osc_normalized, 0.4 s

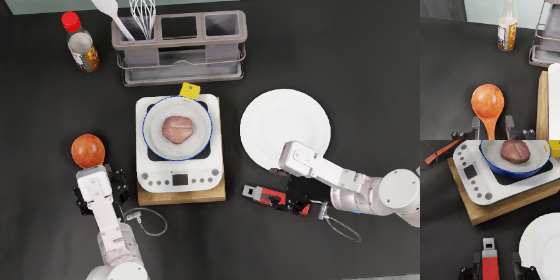R 410 -137 75, 31 66 -68, 92 -40 4, 41. L 445 172 71, 85 28 -45, 31 -95 -2, 34. Camera 160 -7 1028, 34 -2 -94, -7 -100 0

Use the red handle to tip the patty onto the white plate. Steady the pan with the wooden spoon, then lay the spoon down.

[-0.065, 0.028, -0.014, -0.018, 0.060, 0.062, -0.15, -0.055, -0.023, -0.014, -0.035, 0.038, 0.074, 0.04]
